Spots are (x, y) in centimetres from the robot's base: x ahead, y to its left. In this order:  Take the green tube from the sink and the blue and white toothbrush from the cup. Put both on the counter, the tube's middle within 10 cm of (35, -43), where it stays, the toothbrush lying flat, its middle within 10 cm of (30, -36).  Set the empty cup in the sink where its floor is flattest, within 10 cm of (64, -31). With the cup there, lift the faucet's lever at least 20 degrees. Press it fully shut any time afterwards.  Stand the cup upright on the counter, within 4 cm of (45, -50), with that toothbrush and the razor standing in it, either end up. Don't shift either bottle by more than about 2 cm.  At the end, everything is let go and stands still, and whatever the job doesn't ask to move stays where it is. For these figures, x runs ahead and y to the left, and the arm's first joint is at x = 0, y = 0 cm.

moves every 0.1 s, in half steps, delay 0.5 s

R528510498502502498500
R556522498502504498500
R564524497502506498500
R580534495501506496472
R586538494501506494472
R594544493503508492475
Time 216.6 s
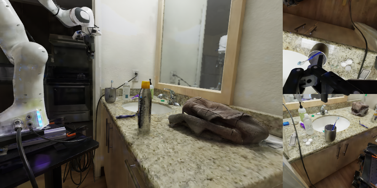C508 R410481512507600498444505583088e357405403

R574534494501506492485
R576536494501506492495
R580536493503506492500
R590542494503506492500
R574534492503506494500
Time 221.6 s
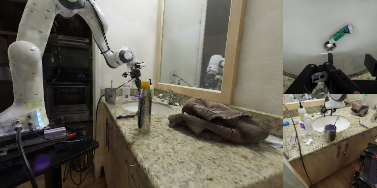C508 R503536508530595506481500598059e407415441

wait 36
R509522505500512502500
R519544507501524506500
R530568514499536510500
R541584519498544512500
R552590527498550514500
R557592533498554516500
R557592535498554516500
R557590535498556516500
R555592535498556516500
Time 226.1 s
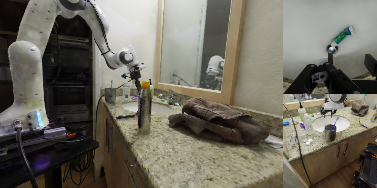C508 R503540507528596504493498600059e409417442

R555594535498556516500
R551594533500550516500
R549590532500544514500
R542582529500538512500
R534564526499528510500
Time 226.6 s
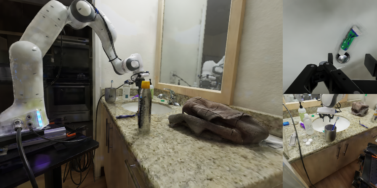C508 R508553509520598496523499597059e417426450

R527554521499518508500
R521548517499512506500
R516544514501510504500
R514542512501508504500
R512540511501506504500
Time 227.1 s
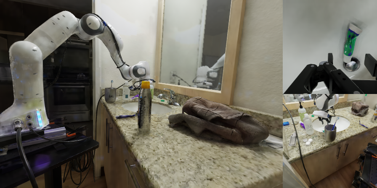C508 R515567512509599491552503585059e426441458

R514540510501506504500
R511538509501506504500
R511538509501506504500
R511532509501506504500
R509526509501504504500
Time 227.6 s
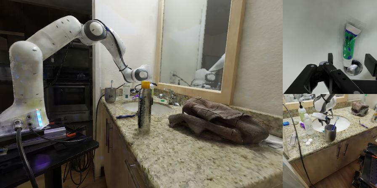C508 R517573513507599491558504582059e429447460

R509522509
R507520509
R507520507
R505520507
R507518507
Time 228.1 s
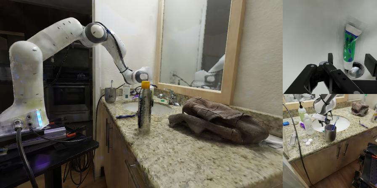C508 R518576513506599490559504580059e430450461

R507512505
R505504505
hold
R500496502
R498496500
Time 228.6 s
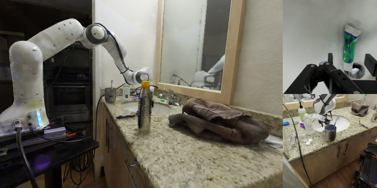C508 R518578514505599490561505579059e430452461

R498498498
R497498496
R497498496
R497498496
R495498497
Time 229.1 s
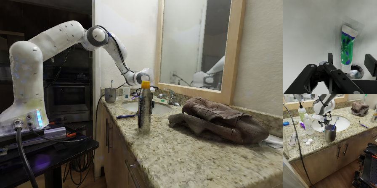C508 R519579515504599491561505579059e431454462

R496498499
R496498499
R496498499
R496498499
R496498499
R496498499
R496498499
R496498499
R498498498
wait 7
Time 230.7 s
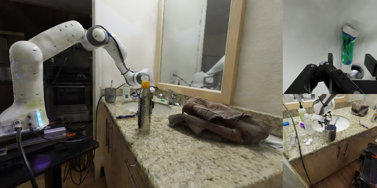C508 R519579514504599490560505580059e431454462

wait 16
R502518500500496500500
R502534500500494502500
R504544499500492502500
R506542501500492500500
R509540505500492500500
R511534507500492500500
R513530506500492500500
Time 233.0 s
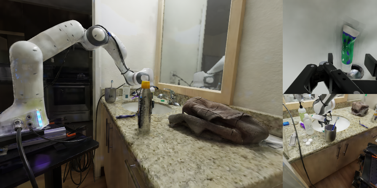C508 R519579514504599490560505580059e431454462

R515528508500494500500
R517530508500494500500
R517530510500494500500
R517528510502494500500
R517524510
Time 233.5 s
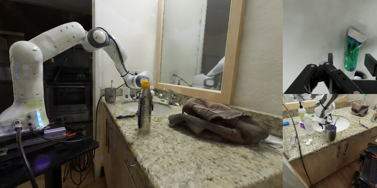C508 R518584513504599490557506582059e432456462

R517518510
R517512508
R516510510
R516510510
R513510508
